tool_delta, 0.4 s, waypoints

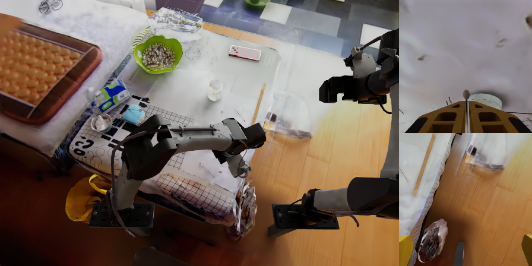R 407 529 428, 0 89 46, 100 1 -2, 94. L 93 789 381, -3 93 36, -87 15 -48, 1. Camera 849, 0 87 50, 100 0 0

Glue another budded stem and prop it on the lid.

R500500500500500500501 L503518516493492511499
